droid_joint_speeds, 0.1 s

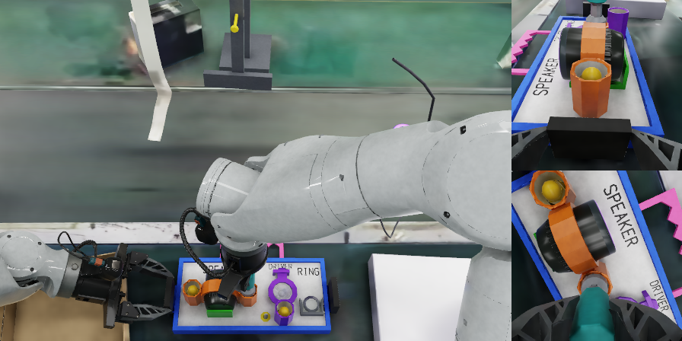R joints 47 -87 -44 -111 141 47 -4, 304 14 116, 0 0 -100, 90 -43 0, 25. L joints 146 30 -96 -102 -65 -36 -39, 304 165 40, 0 -87 -50, -100 0 0, 56. Camera 0 11 855, 58 -1 -81, 0 -100 1

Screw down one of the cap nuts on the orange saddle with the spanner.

[0.01, 0.00, 0.00, -0.01, 0.00, -0.01, 0.00, 0.70, 0.00, 0.00, 0.00, 0.00, 0.00, 0.00, 0.00, 0.82]
